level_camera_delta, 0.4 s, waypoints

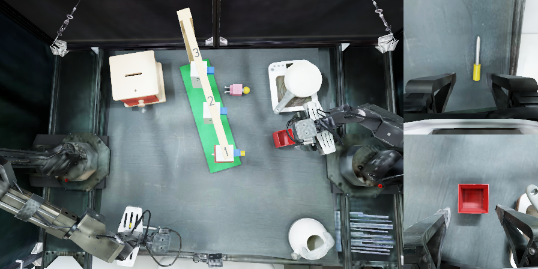R 251 763 83, -48 87 -14, -25 2 97, 64. L -242 761 -200, -4 100 -7, -11 -7 -99, 43. Camera 851, -5 99 11, 100 5 0

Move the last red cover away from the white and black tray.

R499502499500500500501 L481522481511504517499
